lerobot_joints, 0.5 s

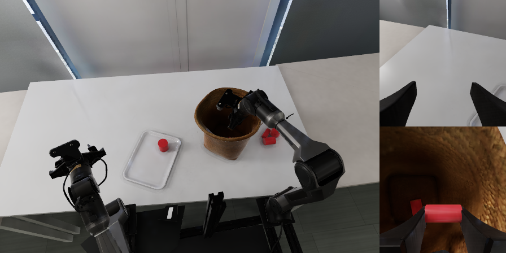R joints 25 85 -68 -8 53 -29, 341 -181 206, 44 5 -90, 74 -58 33, 48. L joints 27 28 -34 2 43 -2, 172 393 280, 75 44 -50, 46 -88 -10, 79. Camera -182 21 972, 53 -1 -85, -6 -100 -2
{"right_j1.pos": 25.5, "right_j2.pos": 84.6, "right_j3.pos": -67.5, "right_j4.pos": -8.3, "right_j5.pos": 52.9, "right_j6.pos": -28.5, "right_grip.pos": 48, "left_j1.pos": 26.7, "left_j2.pos": 28.3, "left_j3.pos": -34.1, "left_j4.pos": 2.1, "left_j5.pos": 43.4, "left_j6.pos": -2.0, "left_grip.pos": 79}

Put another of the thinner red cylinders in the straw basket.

{"right_j1.pos": 28.3, "right_j2.pos": 93.7, "right_j3.pos": -63.3, "right_j4.pos": -13.5, "right_j5.pos": 43.7, "right_j6.pos": -21.1, "right_grip.pos": 5, "left_j1.pos": 26.7, "left_j2.pos": 28.3, "left_j3.pos": -34.1, "left_j4.pos": 2.1, "left_j5.pos": 43.4, "left_j6.pos": -2.0, "left_grip.pos": 80}
